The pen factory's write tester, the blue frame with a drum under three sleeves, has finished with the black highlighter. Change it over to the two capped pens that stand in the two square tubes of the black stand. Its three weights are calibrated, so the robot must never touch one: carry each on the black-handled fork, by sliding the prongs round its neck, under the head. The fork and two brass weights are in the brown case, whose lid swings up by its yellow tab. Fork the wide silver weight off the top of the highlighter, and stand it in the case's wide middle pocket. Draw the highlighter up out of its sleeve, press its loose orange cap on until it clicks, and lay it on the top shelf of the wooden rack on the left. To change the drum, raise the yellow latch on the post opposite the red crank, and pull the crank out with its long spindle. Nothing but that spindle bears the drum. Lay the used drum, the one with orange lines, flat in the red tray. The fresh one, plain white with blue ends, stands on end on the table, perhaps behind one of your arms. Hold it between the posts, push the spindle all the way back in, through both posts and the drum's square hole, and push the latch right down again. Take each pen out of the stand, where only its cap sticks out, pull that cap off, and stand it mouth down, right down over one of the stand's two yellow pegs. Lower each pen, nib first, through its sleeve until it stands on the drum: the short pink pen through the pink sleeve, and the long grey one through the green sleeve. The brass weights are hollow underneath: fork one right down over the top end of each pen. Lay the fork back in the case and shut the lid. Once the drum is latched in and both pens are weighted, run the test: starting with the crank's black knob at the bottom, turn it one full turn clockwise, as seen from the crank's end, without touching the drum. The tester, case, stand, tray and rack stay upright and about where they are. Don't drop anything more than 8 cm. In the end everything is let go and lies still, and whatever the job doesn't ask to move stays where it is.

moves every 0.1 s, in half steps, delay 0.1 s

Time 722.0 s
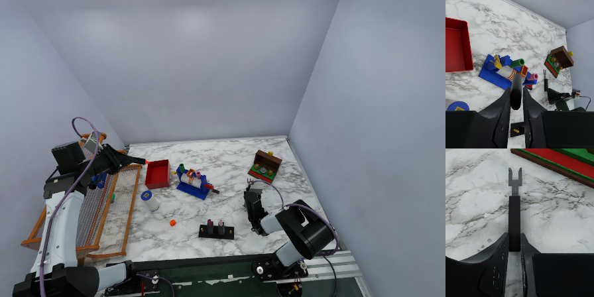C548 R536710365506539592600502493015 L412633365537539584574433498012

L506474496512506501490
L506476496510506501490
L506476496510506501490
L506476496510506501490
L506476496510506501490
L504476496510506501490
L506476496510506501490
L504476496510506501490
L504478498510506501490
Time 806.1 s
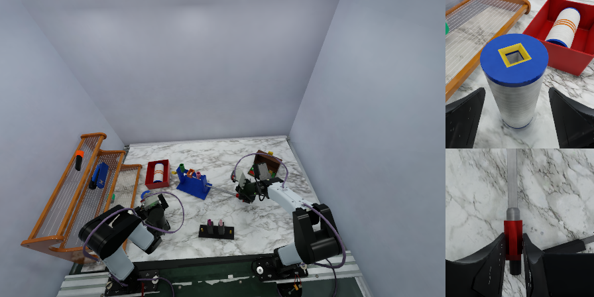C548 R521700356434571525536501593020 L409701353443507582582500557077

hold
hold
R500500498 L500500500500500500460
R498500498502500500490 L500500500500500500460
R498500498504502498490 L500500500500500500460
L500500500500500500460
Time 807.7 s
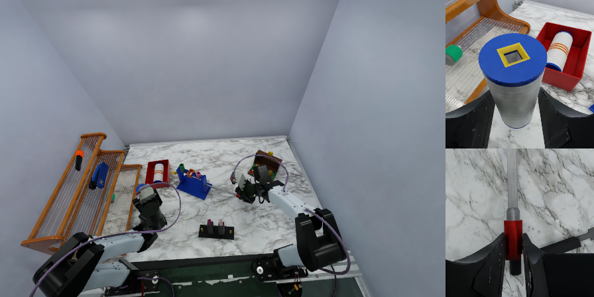C548 R521699356436571530537494593020 L409685353443505582582506557050

R498504494506502498490 L535466510494520530490
R496504494506504498490 L537472510494522532490
R496504494506504498490 L543480513492524538490
R496504494506504498490 L545492513488526541490
R496504496506504498490 L547492513487528545490
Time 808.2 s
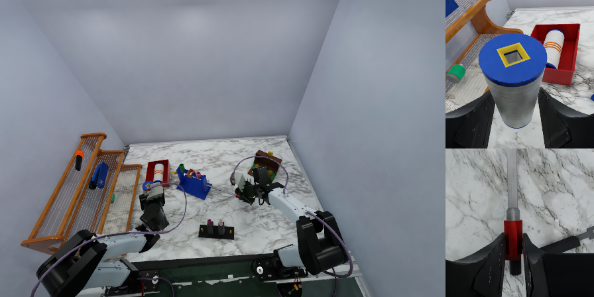C548 R521700355437571533538491592020 L414683354452502587585526546050

R498504496506504496490 L547488511489530545490
R496504494508504496490 L549484511489530547490
R496504494508504496490 L549484511489532549490
R496504494508504498490 L549486511489532549490
R498504496508504498490 L551486511489532551490
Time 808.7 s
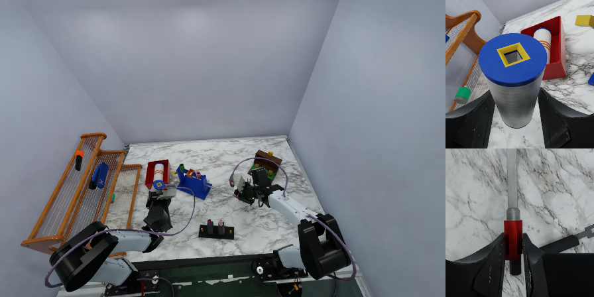C548 R521700354439571535538488592020 L422683356465499594580552530050

R498504498508504498490 L553488511489532551490
R498504498508504498490 L555488513489532551490
R496502498506502498490 L555486513489532549490
L555486515489532549490
L555490513487534551490
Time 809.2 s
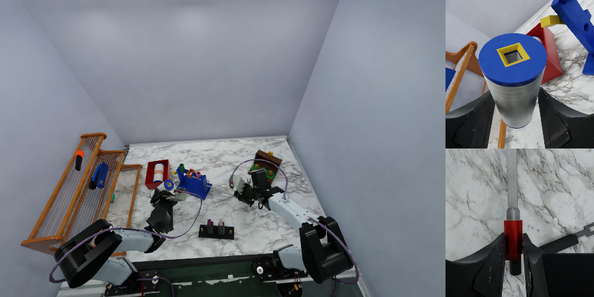C548 R521700354440570538539485591020 L429682358481500598566574513050

L555494511485534553490
L557494511485534553490
L557490511485534551490
L558484509487534551490
L556484509487534549490
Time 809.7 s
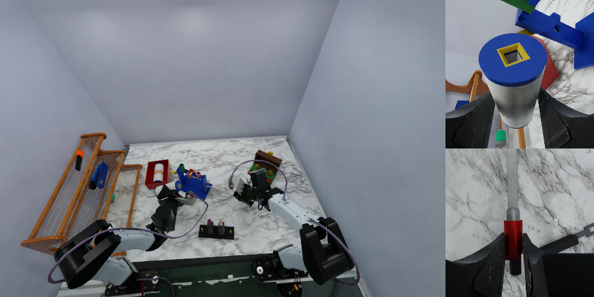C548 R521700354440570539539484591020 L437683361497508600541591494050

L556486507487534551490
L556490507487534551490
L556494507487534551490
L556496507487534551490
L545520515492528540490
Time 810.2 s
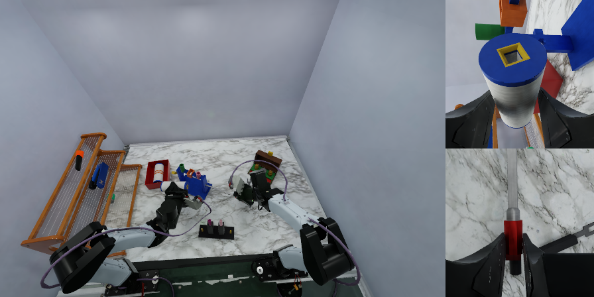C548 R521700354440570539540483590020 L445683363510519598511597480050

L537538520494520528490
L527546518497514518490
L521540519501510510490
L519512521508508498490
L517500523512506493490
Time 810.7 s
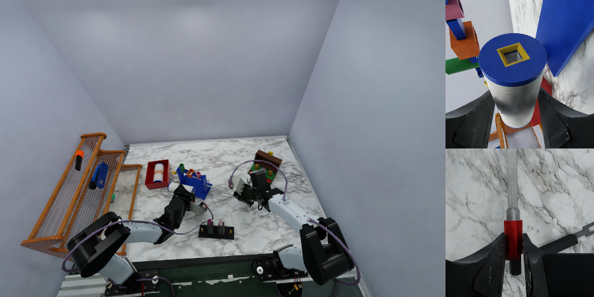C548 R521700354440570539540483590020 L450694365516530594491595471050

L513492521512504493490
L511488521512502493490
L511484521512502493490
L509484521513500491490
L507490518510500493490
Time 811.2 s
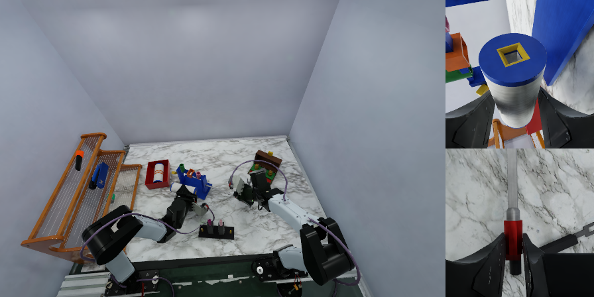C548 R521700354440570539540483590020 L452698367518529594491596473050

L505490516508500492490
L505490518508500494490
L505486516508500492490
L505484514508502494490
L503480510508502494490
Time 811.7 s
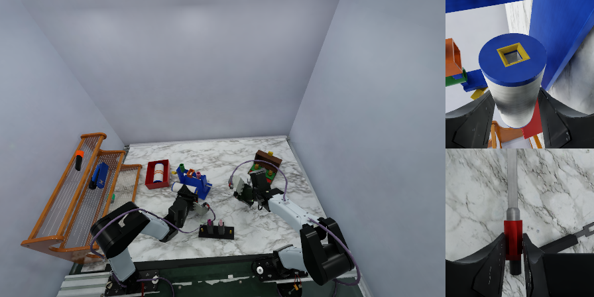C548 R521700354440570539540483590020 L452701368517528594491596473050

L503478510508502494490
L502480508508500494490
L502480508508500494490
L502482508506500496490
L502482508506500496490
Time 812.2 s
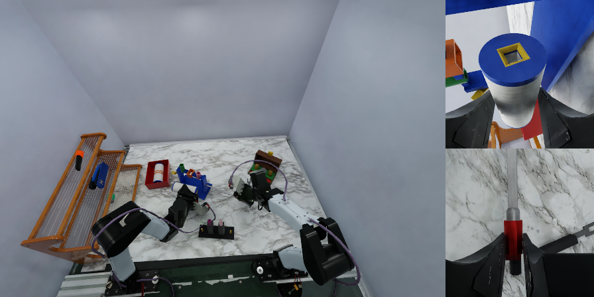C548 R521700354440570539540483590020 L453700369518527595492596474050

L502482508506500496490
L500482508506500496490
L502482508506500496490
L500482508506500496490
L500482508506500496490
L502482508506500496490
L502482508506500496490
L502482508506500496490
L502482508506500496490
L502482508506500496490
L500484506506500496490
L500486506506500496490
L500490502
L502494502
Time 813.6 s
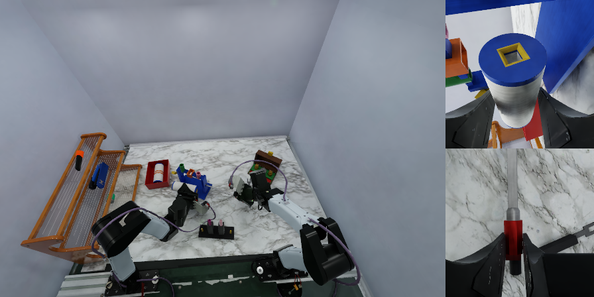C548 R521700354440570539540483590020 L453698370518524595494597476050

hold
hold
hold
L506504504
L510508509
L515508511
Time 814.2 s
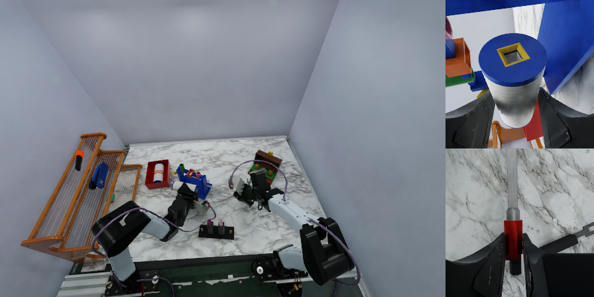C548 R521700354440570539540483590020 L453698370518524595494597477050

L519504509
L522500505
L522500501
L516504499
L516506497
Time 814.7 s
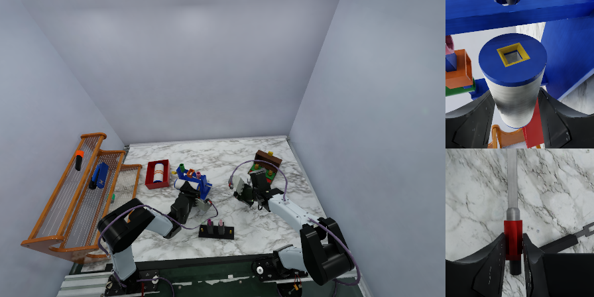C548 R521700354440570539540483590020 L456698373518523596495597478050

L520506495
L518506495
L512510493494498504490
L507514490494498504490
L503516490494498504490
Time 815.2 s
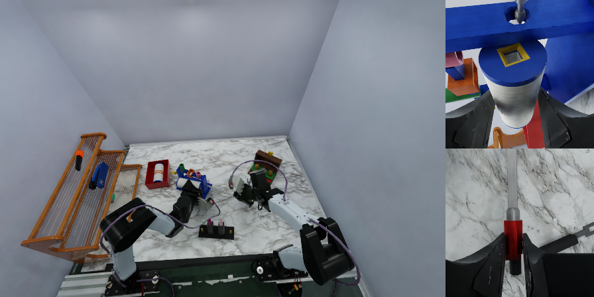C548 R521700354440570539540483590020 L458697374519521596495598479050

L503514490494498504490
L503512490494498502490
L503512490494498502490
L505512490
L505510490
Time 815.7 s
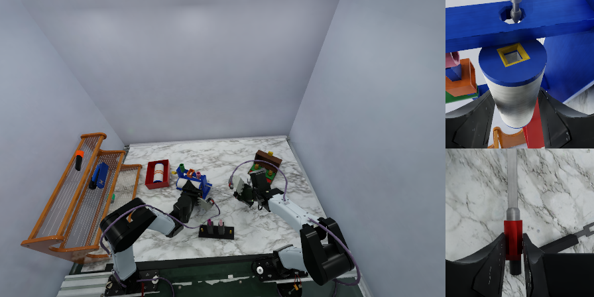C548 R521700354440570539540483590020 L458698374518522596494597478050

L505510490
L505510490
L505510490
L505510490
L502508492
L500506496
hold
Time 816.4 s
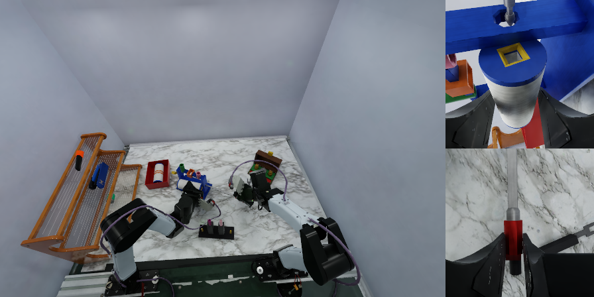C548 R521700354440570539540483590020 L459699373518524595494597477050

hold
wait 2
L504498506500502500490
L507498510
L509498517500506500490
L511500521500508500490
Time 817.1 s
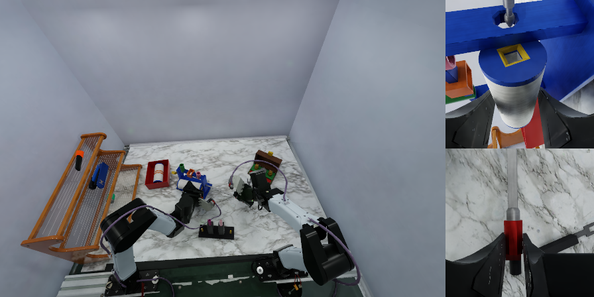C548 R521700354440570539540483590020 L459699373517524595494597476050

L511502525500512500490
L518502527500520502490
L518502529500522502490
L518500527500524502490
L515500523502522502490
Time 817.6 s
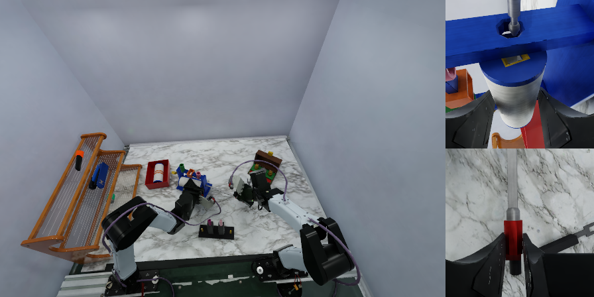C548 R521700354440570539540483590020 L460699377522524595494597476050

L513502521502520502490
L511502521502520502490
L511498523502518502490
L509494519504514500490
L505494512504510500490
